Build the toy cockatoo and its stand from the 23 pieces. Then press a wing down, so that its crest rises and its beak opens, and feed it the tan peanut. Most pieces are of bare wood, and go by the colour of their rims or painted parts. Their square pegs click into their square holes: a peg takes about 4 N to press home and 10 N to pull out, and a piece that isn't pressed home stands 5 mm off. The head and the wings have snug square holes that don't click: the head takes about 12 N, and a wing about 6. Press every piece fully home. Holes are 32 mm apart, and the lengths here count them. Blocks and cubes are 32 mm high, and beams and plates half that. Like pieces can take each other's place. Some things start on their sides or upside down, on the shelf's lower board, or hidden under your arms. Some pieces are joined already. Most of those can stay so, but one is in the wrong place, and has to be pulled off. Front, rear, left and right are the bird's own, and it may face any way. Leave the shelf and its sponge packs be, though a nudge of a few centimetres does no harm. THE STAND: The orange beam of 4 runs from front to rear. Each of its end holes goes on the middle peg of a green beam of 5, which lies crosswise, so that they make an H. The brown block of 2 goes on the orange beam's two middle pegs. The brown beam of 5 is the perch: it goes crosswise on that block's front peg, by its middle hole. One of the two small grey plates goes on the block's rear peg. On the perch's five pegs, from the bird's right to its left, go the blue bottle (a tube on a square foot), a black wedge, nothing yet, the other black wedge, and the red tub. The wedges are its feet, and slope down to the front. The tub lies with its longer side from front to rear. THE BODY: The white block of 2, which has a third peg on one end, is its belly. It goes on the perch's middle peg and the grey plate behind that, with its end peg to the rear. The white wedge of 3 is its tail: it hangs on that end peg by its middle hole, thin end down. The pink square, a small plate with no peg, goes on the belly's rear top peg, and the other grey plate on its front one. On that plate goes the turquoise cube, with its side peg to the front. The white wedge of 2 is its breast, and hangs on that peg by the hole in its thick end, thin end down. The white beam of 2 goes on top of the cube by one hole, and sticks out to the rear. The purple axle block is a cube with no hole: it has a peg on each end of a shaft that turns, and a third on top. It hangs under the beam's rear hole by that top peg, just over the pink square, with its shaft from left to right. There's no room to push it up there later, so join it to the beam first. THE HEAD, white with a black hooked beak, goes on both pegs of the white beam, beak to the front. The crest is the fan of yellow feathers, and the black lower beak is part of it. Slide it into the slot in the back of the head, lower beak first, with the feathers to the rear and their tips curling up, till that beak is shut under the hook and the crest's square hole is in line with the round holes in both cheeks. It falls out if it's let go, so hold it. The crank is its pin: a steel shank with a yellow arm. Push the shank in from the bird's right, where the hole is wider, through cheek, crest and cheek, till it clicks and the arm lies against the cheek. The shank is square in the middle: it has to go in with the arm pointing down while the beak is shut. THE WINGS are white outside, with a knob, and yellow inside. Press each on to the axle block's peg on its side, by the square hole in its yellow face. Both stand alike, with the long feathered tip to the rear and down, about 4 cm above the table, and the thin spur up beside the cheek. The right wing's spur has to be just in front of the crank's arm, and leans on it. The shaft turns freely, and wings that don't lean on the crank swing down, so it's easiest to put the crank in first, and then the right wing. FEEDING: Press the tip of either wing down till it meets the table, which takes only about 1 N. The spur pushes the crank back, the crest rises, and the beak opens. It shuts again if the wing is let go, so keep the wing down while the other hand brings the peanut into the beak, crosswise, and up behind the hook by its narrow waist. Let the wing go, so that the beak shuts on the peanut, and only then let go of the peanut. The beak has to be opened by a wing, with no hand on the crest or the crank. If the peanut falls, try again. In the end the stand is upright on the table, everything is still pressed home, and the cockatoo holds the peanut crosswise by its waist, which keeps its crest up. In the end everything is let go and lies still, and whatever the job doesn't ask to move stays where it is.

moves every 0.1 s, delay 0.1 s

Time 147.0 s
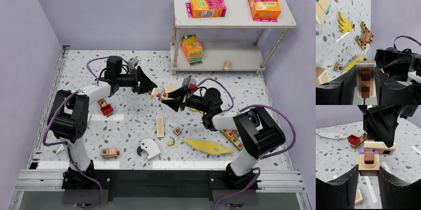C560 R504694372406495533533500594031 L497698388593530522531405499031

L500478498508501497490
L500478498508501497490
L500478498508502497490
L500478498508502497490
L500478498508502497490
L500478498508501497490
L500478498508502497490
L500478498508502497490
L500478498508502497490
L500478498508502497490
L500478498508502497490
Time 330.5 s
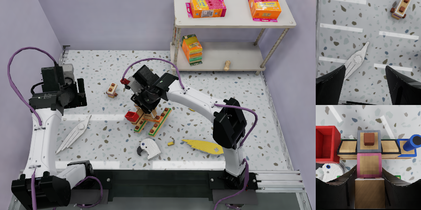C560 R485708366462589525552498585031 L418686363491576564599502512070

R513461519522534507490
R513460520523534508490
R514460521524534510490
R515459521525533511490
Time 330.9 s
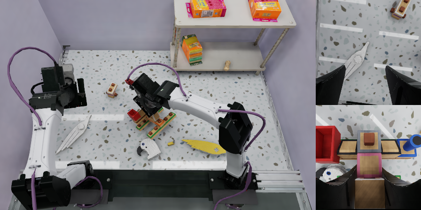C560 R489708365473587541571489569031 L418686363491576564599502512070

R515459521525533512490
R515458521526533513490
R515458522527533514490
R516459521528533515490
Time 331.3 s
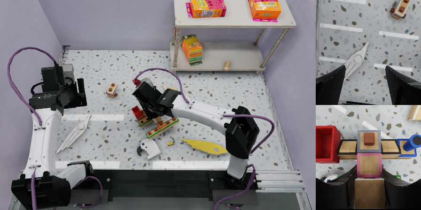C560 R493708364483581556586485549031 L418686363491576564599502512070

R517460521529532516490
R518461521530532517490
R517464521530530517490
R516466522529528516490
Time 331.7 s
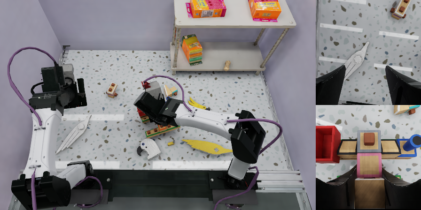C560 R498708363492573568595485527031 L418686363491576564599502512070

R513473522527524515490
R511480522525521514490
R508485521522517512490
R506488520519514510490
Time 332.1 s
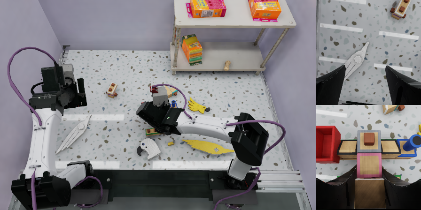C560 R501712363498564577599490511031 L418686363491576564599502512070

R505491519516511506490
R505493517514509504490
R506495515512508502490
R506496514511507500490
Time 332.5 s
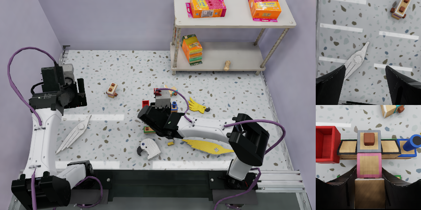C560 R501714365498558581600496505031 L418686363491576564599502512070

R507498514509507500490
R507497513508507499490
R507499513507506499490
R507501512507506498490
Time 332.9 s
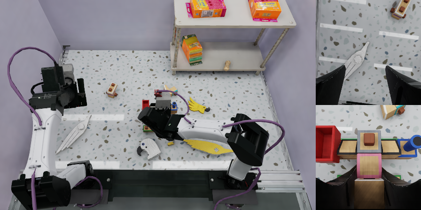C560 R501715365498556583600498504031 L418686363491576564599502512070

R507502511506506498490
R508503511506506498490
R508503510505505498490
R509503509505505498490
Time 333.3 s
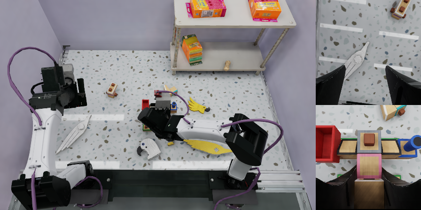C560 R501715366498554584600499504031 L418686363491576564599502512070

R509504509504505497490
R509504509504505497490
R509504509504505497490
R509504509504505497490
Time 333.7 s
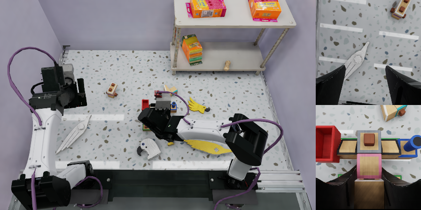C560 R500715366498553585600499504031 L418686363491576564599502512070

R509504509504505497490
R509504509503505497490
R509504509503505497490
R509504509503505497490
R509504508503505497490
R508504508503505497490
R508504508503505497514 L500500500500500500516
R509504508503505497514 L500500500500500500516
R509504508503505497513 L500500500500500500511
R509500509504505497500
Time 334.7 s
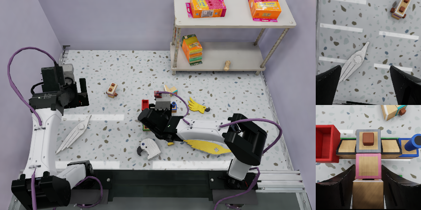C560 R501717366498554584600498503043 L418686363491576564599502512085

R508496509504505498500
R507495509505505498500
R507495510505505498500
R504494507503503499500 L509499512501506500500
R501493504502501501500 L519499525501512500500
R499492502501500501500 L524499533501515499500
R500493497 L531497541502519499500
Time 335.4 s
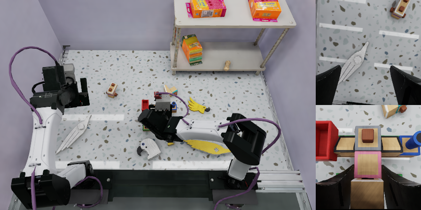C560 R500718365497555584600498504043 L420688365493578563600502509086

R502493492503502501500 L535491544505520499500
R504494488504503500500 L538487544507521499500
R507494486504503499500 L541488543507522499500
R508492487505504500500 L543491542506522498500
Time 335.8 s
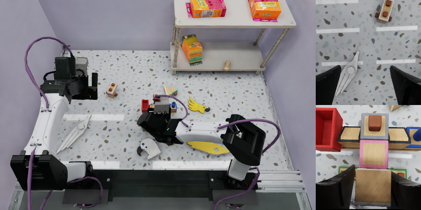C560 R499720361495557582600499507044 L428690375503579562600502493086

R509489488505505500500 L544493540506522498500
R509488489506505500500 L547495538506522498500
R510488490507506500500 L549496535506521498500
R512489490507506499500 L550496534506521497500
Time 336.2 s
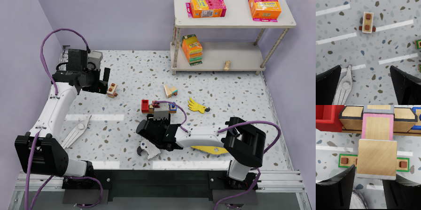C560 R498722355493559581600500509044 L438691384514578561597501475086

R514487486508507499500 L552497533506521497500
R515485481508507498500 L552498531506521497500
R516483477509507498500 L553499528506521497500
R522477477508508497500 L555501525506521496500
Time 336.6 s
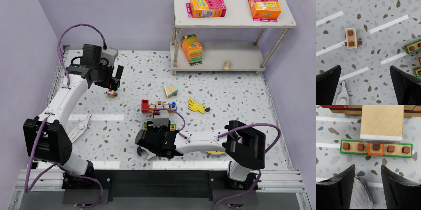C560 R498723346492560580600501510044 L451694391525578558591501459086

R529470479507509497500 L556501523506521496500
R533464482506510497500 L556502522506521496500
R537456498505510497500 L558503519506521496500
R540452513504510496500 L558504517506521496500
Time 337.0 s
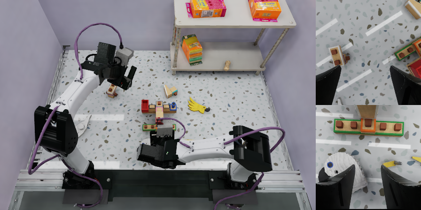C560 R503721335495563578600498507044 L464698396535577554583500445086

R546453526503510495500 L558504514506520496500
R547456531501509494500 L558505512506520495500
R547461532499507494500 L558506510506519495500
R545465530498504492500 L558507509506519495500
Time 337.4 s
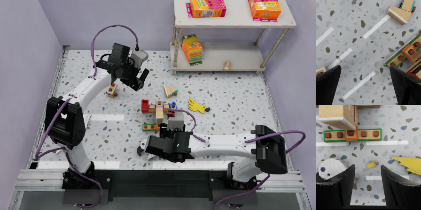C560 R514711339502565576600499498044 L477703398544576548574500432086

R533473522500501493500 L545502508505515495500
R533474521499501493500 L544503507505515495500
R534474521499500494500 L545504505505515495500
R541471525498501494500 L551508505505516495500
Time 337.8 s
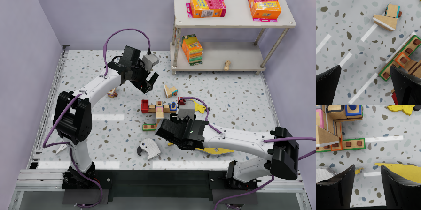C560 R523706345506569572600496495044 L487708399550575543565500424086

R533473522500502495500 L545505503504514495500
R534473519500500495500 L537504503504511495500
R535474519499500495500 L528501504504509495500
R542472521498500495500 L527499506505508495500
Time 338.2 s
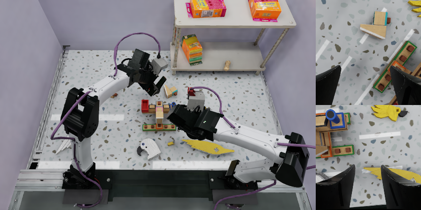C560 R532702350509572569600495493044 L496713398554574539558500419086

R536473519500501496500 L525500504504507496500
R534472516500499496500 L524502503502507496500
R536474514500499496500 L522501503502506496500
R544472517499500496500 L521501505502506496500
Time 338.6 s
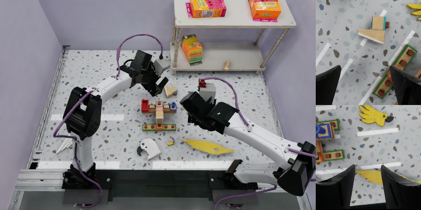C560 R542698355510575565599495491044 L499715399556573539556501417086

R537474515501501496500 L520498504503506496500
R535473512501499497500 L520497503503506496500
R537475510500498497500 L520496503503506496500
R545473511500499497500 L520498503502505496500
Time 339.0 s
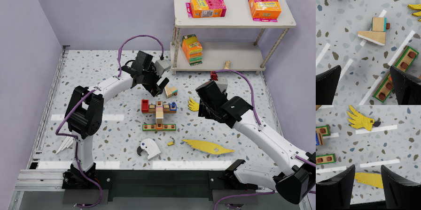C560 R551694358510577563599495490044 L499716400556573539556501417086

R538474510501500497500 L518498502502505497500
R535474506502498497500 L518498502502505497500
R536475505501497497500 L518496502502505497500
R546474505501498497500 L517496503502505496500
